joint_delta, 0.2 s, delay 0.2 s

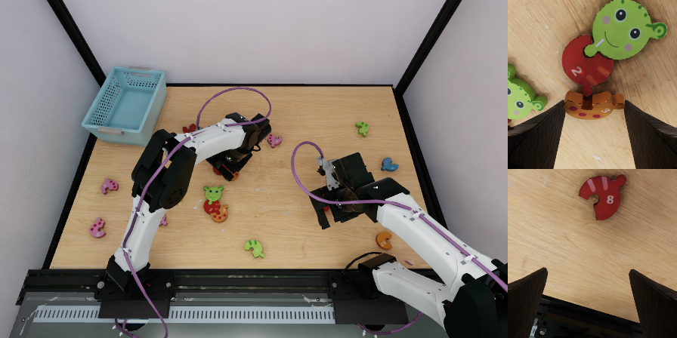R joints 23 61 36 -44 0 0, 180 -230 80, 35 15 -93, 38 -92 0, 88. L joints -40 130 101 -63 -26 -94, 355 68 29, 25 38 -89, 81 -58 -2, 62. Camera -119 -3 849, 50 0 -86, 0 -100 0

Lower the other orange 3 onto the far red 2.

R500500500500500500501 L511479464532499515486
